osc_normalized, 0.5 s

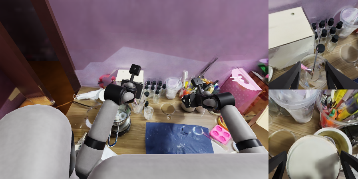R 550 -256 109, 66 16 -74, 23 -97 0, 83. L 544 45 212, 73 -34 -60, -42 -91 1, 39. Base. Camera 63 59 686, 70 0 -71, -1 -100 -1

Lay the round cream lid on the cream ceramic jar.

[0.054, -0.088, -0.031, 0.008, 0.002, 0.027, 0.06, -0.036, 0.017, 0.022, -0.008, -0.017, 0.003, 0.10, 0.000, 0.000, 0.000]
